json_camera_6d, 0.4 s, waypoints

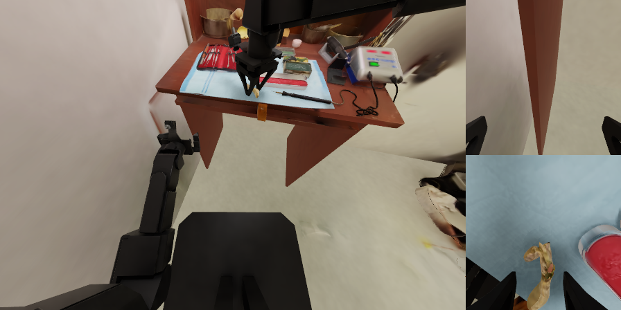R 62 -198 388, -1 50 87, 77 -55 33, 41. L -198 -84 538, 2 -64 76, 100 4 0, 100. Base. Camera 254, 1 -50 -87
{"right": {"position": [0.062, -0.198, 0.388], "rotation": [-0.639, -0.671, 0.375, 0.769, -0.550, 0.326], "gripper": 0.041}, "left": {"position": [-0.198, -0.084, 0.538], "rotation": [0.030, -0.764, -0.645, 0.999, 0.039, 0.001], "gripper": 0.100}, "base": [0.000, 0.000, 0.000]}

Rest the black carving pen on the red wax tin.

{"right": {"position": [0.064, -0.197, 0.373], "rotation": [-0.688, -0.616, 0.384, 0.725, -0.589, 0.356], "gripper": 0.042}, "left": {"position": [-0.198, -0.084, 0.538], "rotation": [0.030, -0.764, -0.645, 0.999, 0.038, 0.001], "gripper": 0.099}, "base": [0.000, 0.000, 0.000]}
